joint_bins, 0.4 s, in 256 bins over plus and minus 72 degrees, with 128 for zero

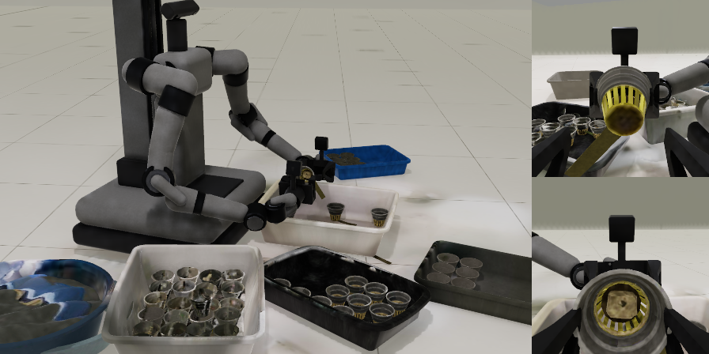R joints 9 26 -21 -98 28 -19 -73, 380 38 251, -1 98 22, 100 1 0, 54. L joints 5 41 -16 -87 49 -29 -89, 383 117 241, 2 -97 23, -100 -3 -1, 67. Camera 890 -1644 893, -33 88 -34, 94 35 0

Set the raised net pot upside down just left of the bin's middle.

128 128 128 128 128 128 128 38 125 130 118 122 126 128 140 192
